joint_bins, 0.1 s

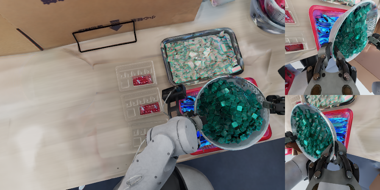R joints -129 -36 129 -118 -4 3 68, 286 -380 156, 34 39 -85, 0 -91 -42, 5. L joints 74 -102 -43 -105 77 50 -85, 289 -149 156, 19 -48 -86, 0 -87 49, 6. Camera 237 39 926, 21 -5 -98, -22 -98 0

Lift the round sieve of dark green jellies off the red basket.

130 131 124 126 128 133 125 0 128 131 125 126 127 126 126 0
